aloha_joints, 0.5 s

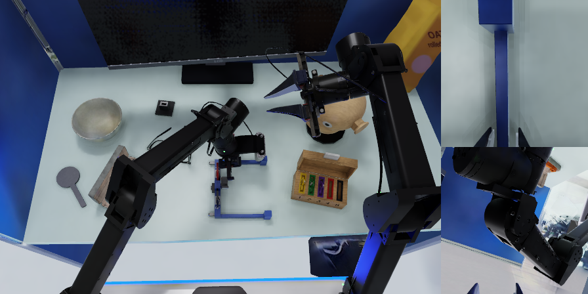R joints 4 116 123 -88 -67 78, 385 -119 312, 1 92 -40, -93 -13 -33, 27. L joints -37 144 127 -62 11 51, 392 -54 17, 0 -26 -96, -100 1 0, 19. Camera -4 -5 864, 46 -1 -89, -2 -100 0
[-0.654, 2.515, 2.209, -1.080, 0.191, 0.882, 0.22, 0.072, 2.024, 2.150, -1.534, -1.166, 1.368, 0.31]

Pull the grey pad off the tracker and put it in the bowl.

[-0.644, 2.424, 2.235, -1.191, 0.192, 0.679, 0.22, 0.072, 2.024, 2.150, -1.534, -1.166, 1.368, 0.32]
